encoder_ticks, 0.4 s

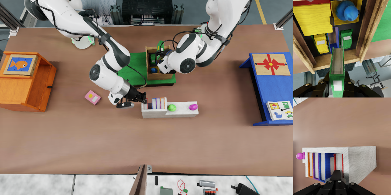R joints 19 33 22 -91 23 148 20, 601 8 226, 12 56 -82, 1 -82 -57, 0. L joints 5 16 -45 -114 -28 99 -30, 279 114 249, -68 -25 -69, 8 -96 27, 25. Camera 853 32 1049, -32 -1 -95, 0 100 -1
2266,2429,2294,1011,2308,3731,2278,0,2106,2235,1532,754,1728,3172,1706,25

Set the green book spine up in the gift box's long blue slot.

2277,2439,2281,1027,2288,3720,2288,0,2109,2174,1524,702,1712,3242,1719,0
